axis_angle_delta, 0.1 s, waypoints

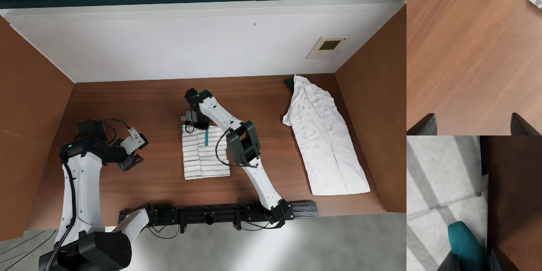R 419 16 22, -2 -2 -100, 97 -25 -2, 22. L 236 286 178, 22 -26 -94, -76 -65 1, 50. Camera 62 26 804, 37 -1 -93, -4 -100 -1

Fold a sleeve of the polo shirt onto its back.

right position: 0.0 0.0 0.1; rotation: 0.35 0.54 0.76 0.3; gripper: 0.0
left position: 0.0 0.0 0.0; rotation: 0.40 0.53 0.75 0.2; gripper: 5.1
